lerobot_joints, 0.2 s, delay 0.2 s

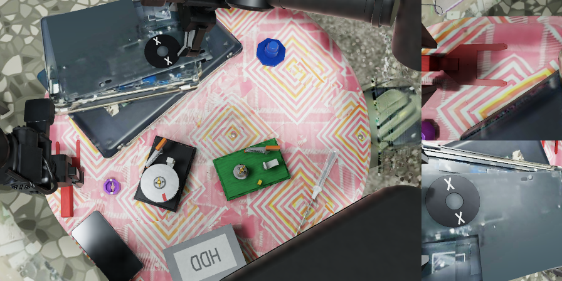R joints -67 -23 88 -61 -34 33 39, 548 -74 100, 12 42 -90, 97 -26 1, 98. L joints -43 39 -54 -73 85 82 31, 379 274 30, -7 3 -100, -36 -93 0, 45. Camera 153 42 910, 19 -9 -98, -44 -90 0
{"right_j1.pos": -66.6, "right_j2.pos": -23.1, "right_j3.pos": 87.6, "right_j4.pos": -61.4, "right_j5.pos": -34.3, "right_j6.pos": 33.4, "right_j7.pos": 39.0, "right_grip.pos": 92, "left_j1.pos": -42.9, "left_j2.pos": 38.9, "left_j3.pos": -53.6, "left_j4.pos": -73.2, "left_j5.pos": 84.8, "left_j6.pos": 81.8, "left_j7.pos": 31.4, "left_grip.pos": 42}

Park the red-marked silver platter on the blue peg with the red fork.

{"right_j1.pos": -66.6, "right_j2.pos": -23.1, "right_j3.pos": 87.6, "right_j4.pos": -61.4, "right_j5.pos": -34.3, "right_j6.pos": 33.4, "right_j7.pos": 39.0, "right_grip.pos": 92, "left_j1.pos": -15.4, "left_j2.pos": 63.8, "left_j3.pos": -47.2, "left_j4.pos": -107.3, "left_j5.pos": 73.9, "left_j6.pos": 42.7, "left_j7.pos": 22.8, "left_grip.pos": 43}
